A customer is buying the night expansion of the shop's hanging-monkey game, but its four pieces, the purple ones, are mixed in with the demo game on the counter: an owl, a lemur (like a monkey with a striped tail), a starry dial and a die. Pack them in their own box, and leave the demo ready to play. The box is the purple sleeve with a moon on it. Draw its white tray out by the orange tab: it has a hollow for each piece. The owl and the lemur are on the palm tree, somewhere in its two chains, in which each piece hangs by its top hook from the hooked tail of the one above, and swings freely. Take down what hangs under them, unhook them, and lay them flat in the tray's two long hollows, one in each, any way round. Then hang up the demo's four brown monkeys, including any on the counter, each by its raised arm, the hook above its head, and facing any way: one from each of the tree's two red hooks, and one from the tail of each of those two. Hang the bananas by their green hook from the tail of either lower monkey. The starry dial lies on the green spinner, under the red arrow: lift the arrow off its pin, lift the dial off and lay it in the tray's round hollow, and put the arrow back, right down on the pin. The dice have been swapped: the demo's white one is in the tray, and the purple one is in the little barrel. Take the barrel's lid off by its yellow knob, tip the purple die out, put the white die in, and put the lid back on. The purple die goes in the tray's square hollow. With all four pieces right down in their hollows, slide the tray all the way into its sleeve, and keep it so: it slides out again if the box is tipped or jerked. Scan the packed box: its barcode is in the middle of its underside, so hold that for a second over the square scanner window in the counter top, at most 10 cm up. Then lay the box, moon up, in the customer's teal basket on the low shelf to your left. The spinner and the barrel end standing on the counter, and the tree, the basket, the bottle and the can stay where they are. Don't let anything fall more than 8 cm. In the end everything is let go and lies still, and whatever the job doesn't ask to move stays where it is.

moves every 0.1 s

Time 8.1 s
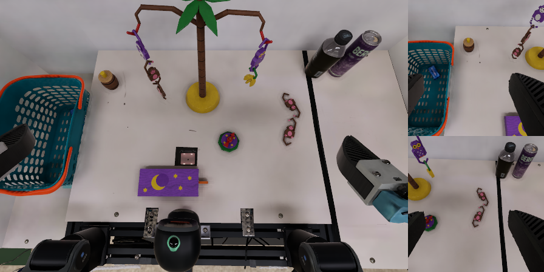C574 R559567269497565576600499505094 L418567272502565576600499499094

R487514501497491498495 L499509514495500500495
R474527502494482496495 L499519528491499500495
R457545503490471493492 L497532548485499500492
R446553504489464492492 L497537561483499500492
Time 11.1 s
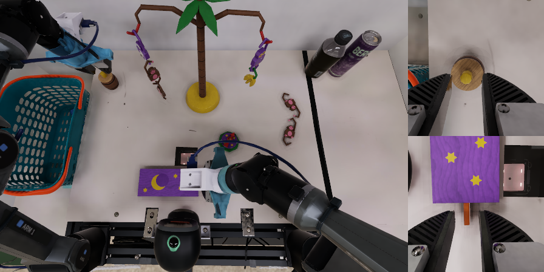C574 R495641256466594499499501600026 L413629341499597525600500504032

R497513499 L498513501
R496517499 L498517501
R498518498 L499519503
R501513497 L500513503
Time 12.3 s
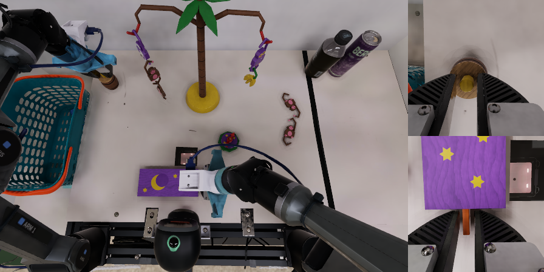C574 R494647256466594499500501600015 L413635341499597525600500505020

R500499501501500500495 L500499500500500500495
R500499501501499500495 L500498500500500500495
R500499501500500500495 L500498500500500500495
R500499501500500500495 L500498500500500500495
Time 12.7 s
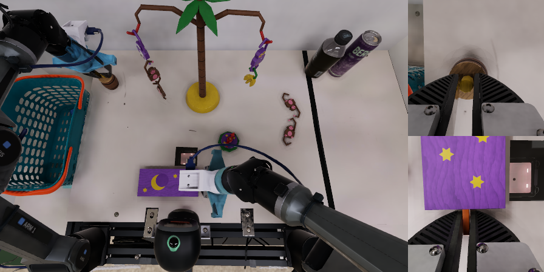C574 R494647256466594499500501600007 L413635341499597525600500505015

R500499500500500500495 L500498500500500500495
R500499500500500500495 L500499500500500500495
R500499500500500500495 L500498500500501500495
R500499500500500500508 L500499500500501500508
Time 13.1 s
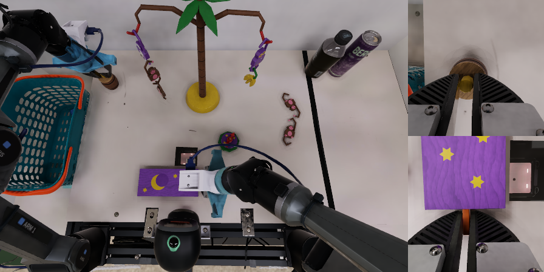C574 R494647256466594499500501600007 L413635341499597525600500505014

hold
hold
hold
hold
hold
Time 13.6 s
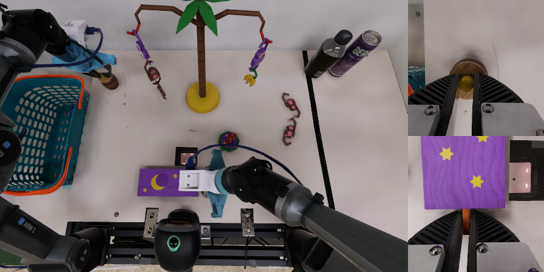C574 R494647256466594500500500600007 L412635341499597525600500504014

R507500500
R515500500
R526499500500500499500
R533499499499499498500
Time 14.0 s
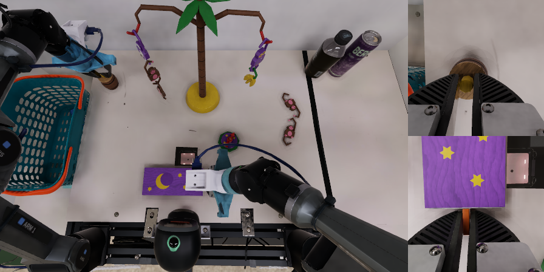C574 R499646257467594501500500600007 L412635341499597525600500504014

R536498498
R538499498499499498500
R541500497
R542501497
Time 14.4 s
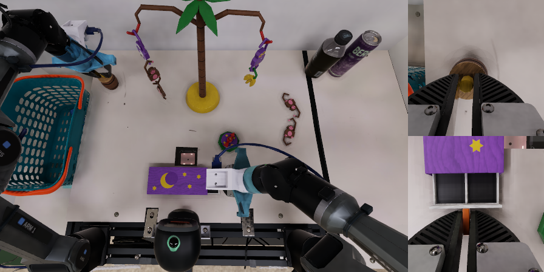C574 R512645257468595501501499600007 L412635341499597525600500504014

R543502497
R542502497
R541501496
R540501496
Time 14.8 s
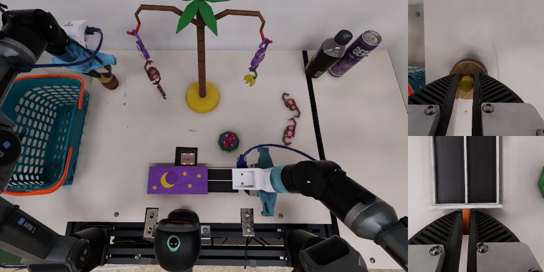C574 R527645258469595501500499600007 L412635341499597525600500504014

R539502495
R538502495
R532502495
R527502495
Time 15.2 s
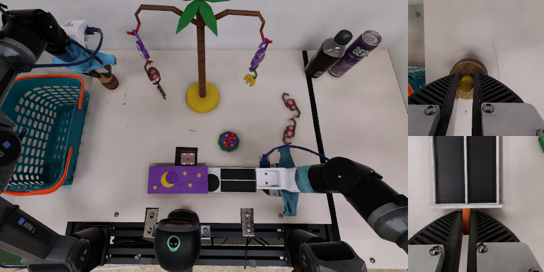C574 R539645258469595501501499600007 L412635341499597525600500504014

R515502495
R507502494
R501502494
R500502494
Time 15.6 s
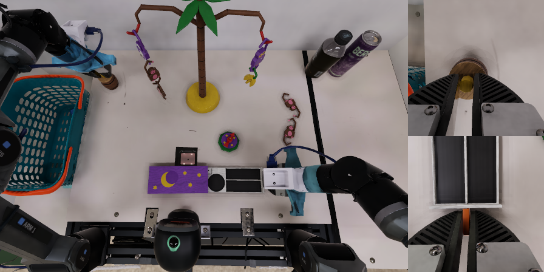C574 R542645258468595502501498600007 L412635341499597525600500504014

R499502494
R499502494
R499502495
R499501496
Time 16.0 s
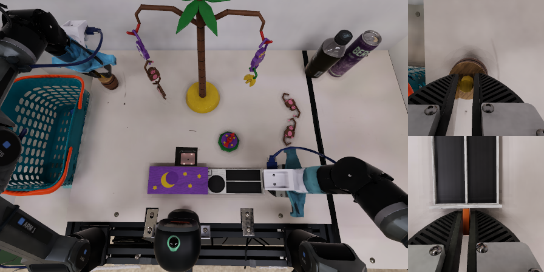C574 R542645257468595501500499600007 L412635341499597525600500504014

R499501498
hold
hold
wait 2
R504502498500502501500 L501494500
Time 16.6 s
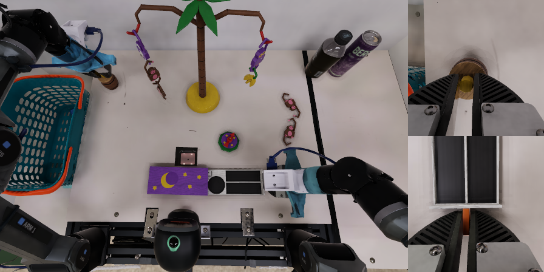C574 R542646257468595500500500600007 L412634341499597525600500504014

R509504497500503502500 L500489499
R512502498500503501500 L500485499
R513499499501502499500 L501485500
R514498500 L514481502502507500500
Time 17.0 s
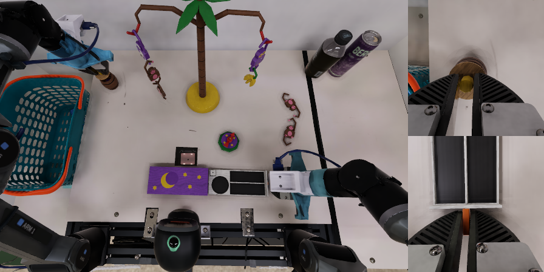C574 R545646256467594500503501600007 L412630341499597525600500504014

R516499500 L528476503504514500500
R512499501 L547500505503524500500
R508499501 L564525507502531499500
R504499501 L561546505500530499500
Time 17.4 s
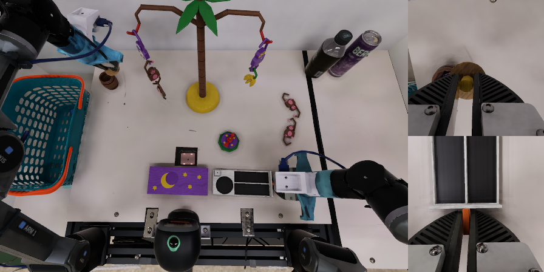C574 R548646255467594501503500600007 L425629343505596528598501479014

R503499502 L551557502498525499500
R503499502 L531549500498515499500
R502499502 L517536501499508500500
R502499502 L509520502
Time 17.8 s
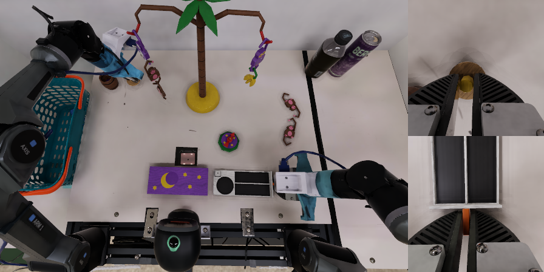C574 R549646255467594501503500600007 L433642342510596524593500463014

R502499502 L507511502
R501499502 L507507501
R501499502 L507507500
R501499502 L506507499
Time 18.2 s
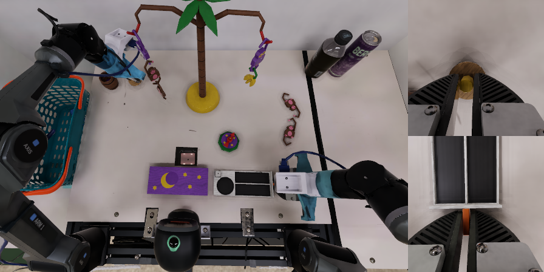C574 R549646255468595500503500600007 L434644343510596525593500462014

R500499502 L503505499
R500499502 L502502499
hold
hold
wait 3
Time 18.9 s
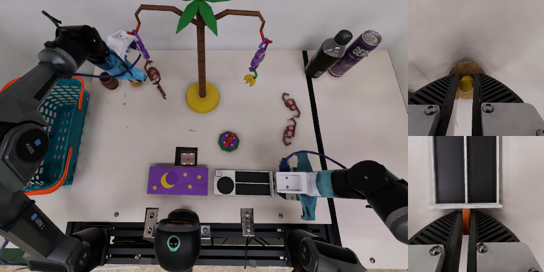C574 R549646256468595501503500600007 L435645343510596525592500462014

R502501499500503501500 L500500500500500499517
R505502498500507501500 L500500500500500499517
R507502497500510501500 L499499500500500500511
R506503494499511501500
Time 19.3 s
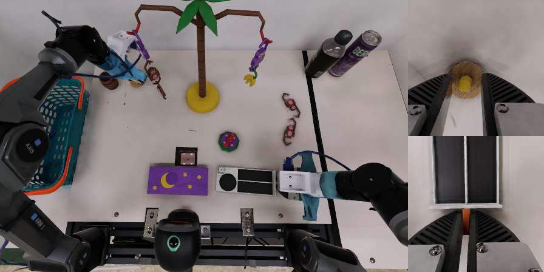C574 R551646256468595504508499600007 L436645343511596525592499462031

R504504493499511502500 L498499501
R504505494499512502500
R502504496499509502500
R500503498500505501500
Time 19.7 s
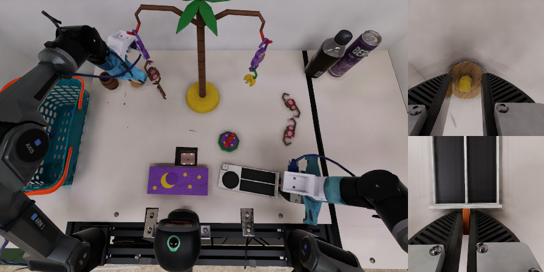C574 R553647254468594506517500599007 L436645343511596525592499462031

R499502499500503501500 L498492500
R498502499 L498485499
R498503498 L498482499
R498503498 L499480498
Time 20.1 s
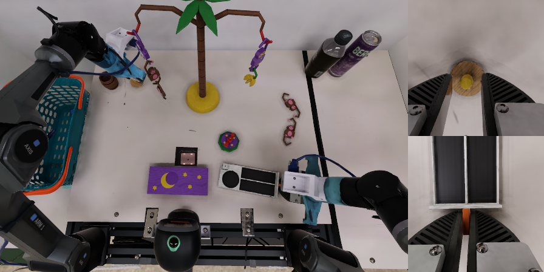C574 R553647254467594506518500598007 L435642343511596525592500461031

R499502499 L497483509507496496507
L495486518515493492507
L489488528524487488514
L483488534531483486510
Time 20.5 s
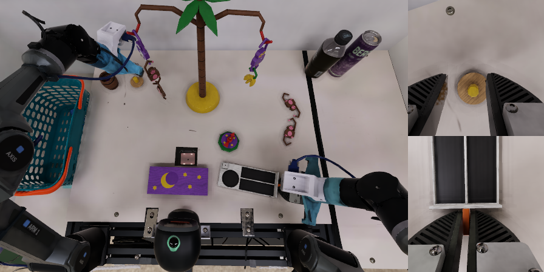C574 R552647254467594507519500598007 L434638348516590541595498469044

L479486532534479488515
L476483528534476491510
L473480518531472496514
L472478510529469499510
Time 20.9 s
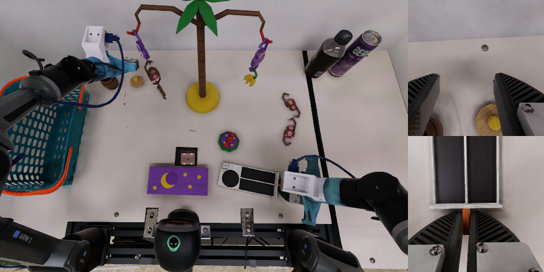C574 R552647254467594507520500598007 L426635355508569572600496493061

L475478499524469502513
L476479491519469504508
L477483484514471505500
L478486480511473505500
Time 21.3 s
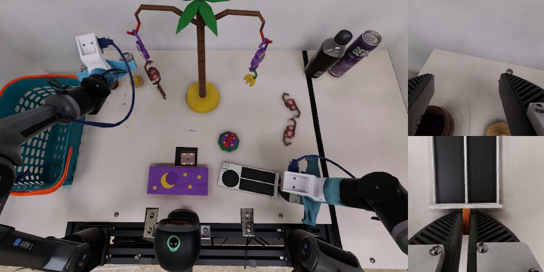C574 R552647254467594507520500598007 L420630353479552583597498525071

L482491477508475505500
L484494476505477504500
L488499476503479503500
L490505477502481502500
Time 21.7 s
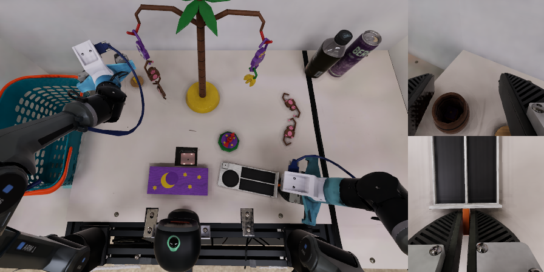C574 R552647254467594507520500598007 L416628347457545578588499548071

L493510479501483502500
L495513481500485502500
L497513484499487501500
L499512488500489500500
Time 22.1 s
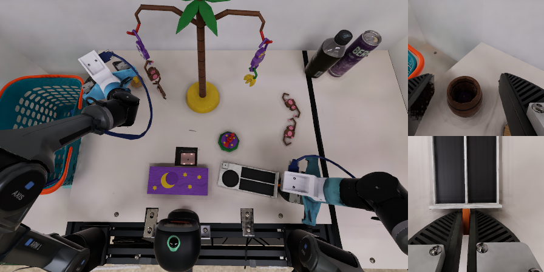C574 R552647254467594507520500598007 L414631341445545571579501561071

L501510491501490500500
L501510492501492500500
L501507495501494500500
L500503497501496500500
